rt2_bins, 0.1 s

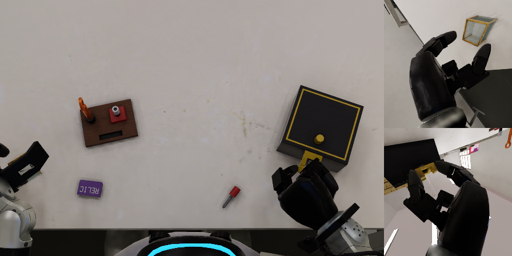R 199 -227 57, 76 -33 -57, 40 91 1, 37, tips 4 61 132, 2 108 128, -40 44 61. L 223 333 58, 15 -20 -97, -82 -57 -1, 57, tips -6 -52 133, -7 -119 135, -41 -42 56. Camera 0 -15 874, 34 0 -94, -2 -100 -1

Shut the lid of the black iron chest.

0 127 128 127 128 129 128 109 128 126 128 128 129 128 128 128 128 128 128 128 128 128 128 109 128 128 128 128 128 128 128 128 128
